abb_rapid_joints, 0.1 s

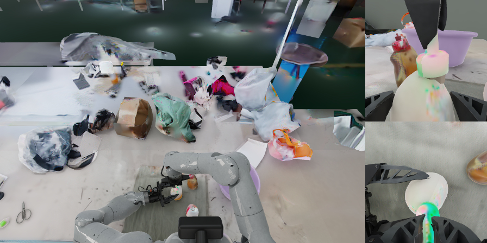R joints -149 103 131 -83 -153 26 -44, 366 88 134, 1 -2 -100, 12 -99 2, 9. L joints 45 -33 6 -77 -65 -45 -40, 374 95 67, 28 -96 -7, -96 -28 0, 56. Camera -76 46 1174, 67 1 -74, 0 -100 0
T_ROB_R: MoveAbsJ [-149.0,103.4,130.9,-83.0,-153.4,26.2,-43.9], vmax, fine, tool0;
T_ROB_R: g_MoveTo 9.4;
T_ROB_L: MoveAbsJ [44.9,-32.8,6.1,-77.2,-64.7,-45.0,-39.6], vmax, fine, tool0;
T_ROB_L: g_MoveTo 55.6;

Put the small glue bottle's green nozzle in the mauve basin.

T_ROB_R: MoveAbsJ [-148.5,101.0,134.1,-83.4,-153.6,26.6,-47.6], vmax, fine, tool0;
T_ROB_R: g_MoveTo 0.0;
T_ROB_L: g_MoveTo 14.3;
